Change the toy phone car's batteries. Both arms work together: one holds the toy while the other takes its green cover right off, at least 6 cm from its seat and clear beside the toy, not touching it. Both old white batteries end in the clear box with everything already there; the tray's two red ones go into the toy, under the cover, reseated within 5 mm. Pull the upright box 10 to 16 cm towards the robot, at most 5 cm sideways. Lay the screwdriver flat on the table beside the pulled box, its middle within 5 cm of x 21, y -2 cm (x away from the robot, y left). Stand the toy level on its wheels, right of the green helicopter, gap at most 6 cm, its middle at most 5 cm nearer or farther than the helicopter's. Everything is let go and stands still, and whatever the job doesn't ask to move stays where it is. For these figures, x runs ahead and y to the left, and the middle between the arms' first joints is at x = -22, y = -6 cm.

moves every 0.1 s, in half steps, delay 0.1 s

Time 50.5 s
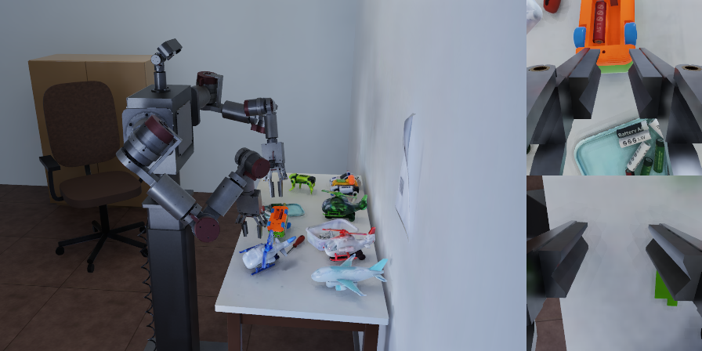C521 R490714660507595530597501475042e453674600 L513691702508593463404517522021e507626796

L466534623484476516500
L467536614484476516500
L471550598487480514506
L475564583491482511506
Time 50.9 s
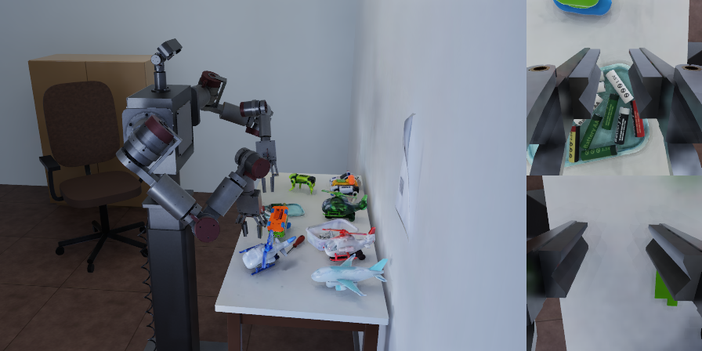C521 R490714660507595530597501475042e453674600 L505697725505588452400508505022e501639827

L477572567491484511510
L479580561491486511508
L483564546495490509507
L486546534499492506500e452524536
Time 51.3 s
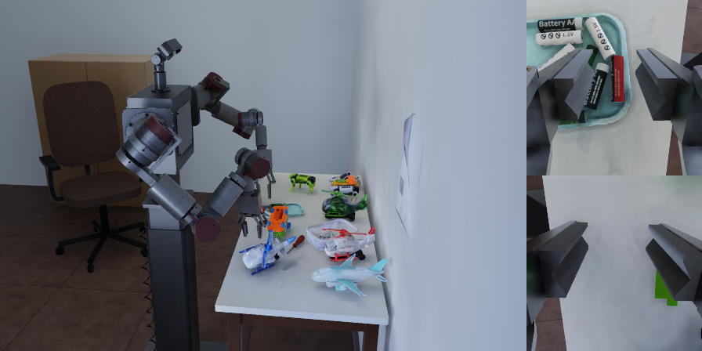C521 R490714660507595530597501475042e453674600 L501710738504584446400501494033e488646847

L494522517e474518515
L493510505
hold
hold
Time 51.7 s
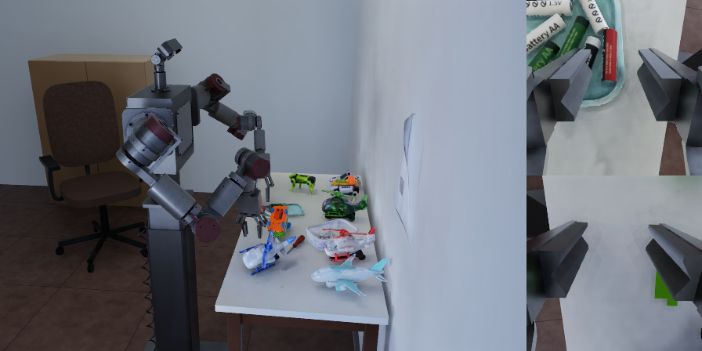C521 R490714660507595530597501475042e453674600 L500714740504584446400499491035e483649850

L504508496500500500488
L507518491500500500488
L503520494500500500486
L500518496500500500493
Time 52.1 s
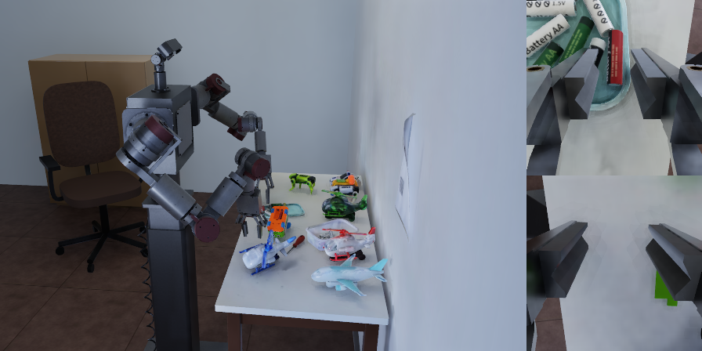C521 R490714660507595530597501475042e453674600 L501716739505584446400500491023e483650850

L500510500
hold
hold
hold
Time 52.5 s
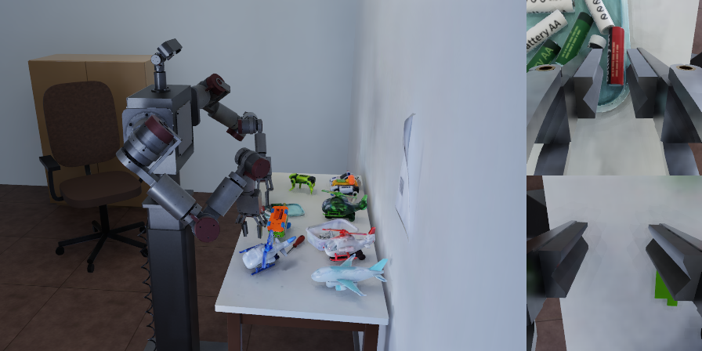C521 R490714660507595530597501475042e453674600 L501718739505584446400500491018e483651849

L498504498
L498504500
L498504500
L498506500
hold
L500504500
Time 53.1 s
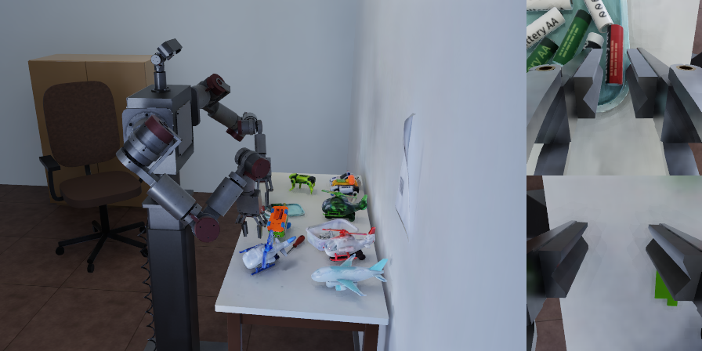C521 R490714660507595530597501475042e453674600 L501719739505584446400500491018e482651849

L500504500
L500504502
L500506502e490512499
L500504500e488514497
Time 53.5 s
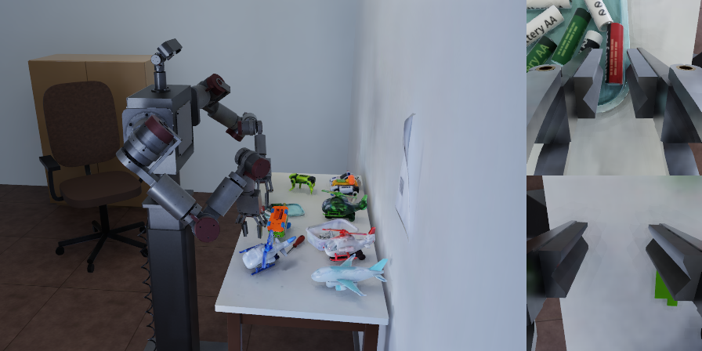C521 R490714660507595530597501475042e453674600 L501719739505584446400500491018e482651849

L496504498
L498506500
L500500500
L500500500
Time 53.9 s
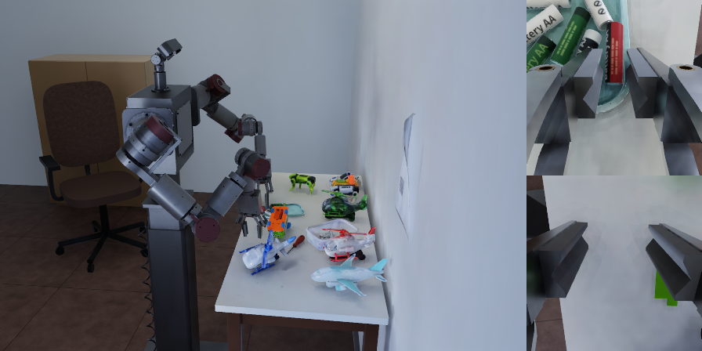C521 R490714660507595530597501475042e453674600 L501720739505584445400500491018e481653849

hold
hold
L500502502500500500483
L500502500500500500483
L500502502500500500489
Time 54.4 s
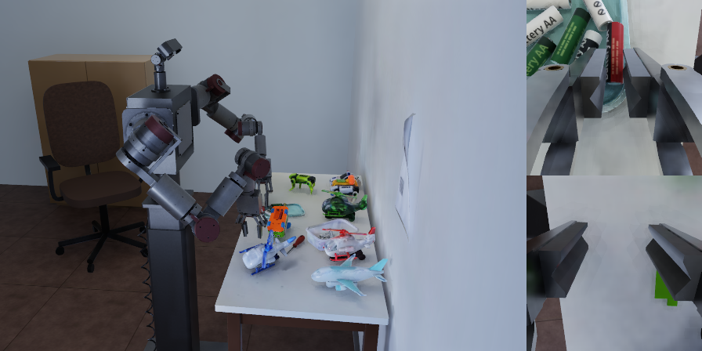C521 R490714660507595530597501475042e453674600 L501720738505583445400500491012e481653849

L498500502500500500489
L498502502500500500489
hold
hold
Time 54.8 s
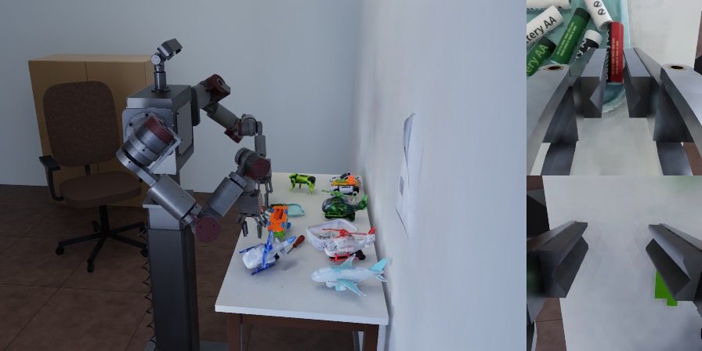C521 R490714660507595530597501475042e453674600 L501720738505583445400500491012e480653849

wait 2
L500480500
L500462500
L509434487506504497490
L513412472511510495490
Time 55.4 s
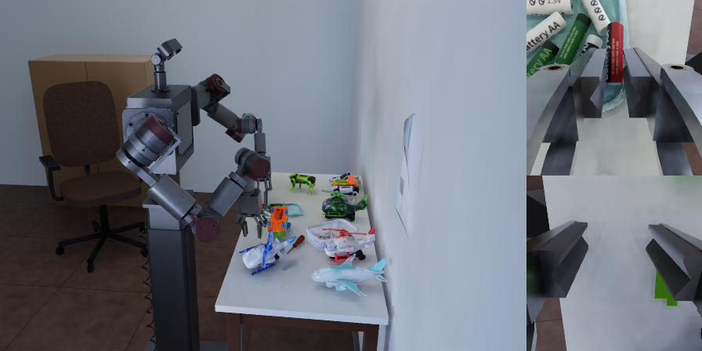C521 R490714660507595530597501475042e453674600 L501716739504585447400499491012e483651847

L521392455513514490490
L526378445513516490490
L534396424513518490490e581434364
L538420407515518490490e562432352
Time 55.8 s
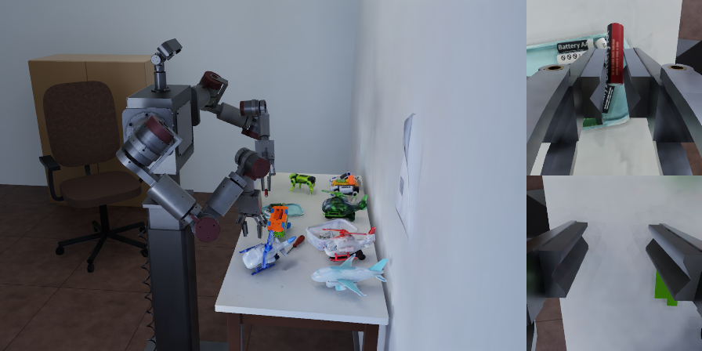C521 R490714660507595530597501475042e453674600 L505696731503590456400504501012e500641828

L540450387515518490490
L546468376515516490490
L531488382515514492490
L519502387513514492490
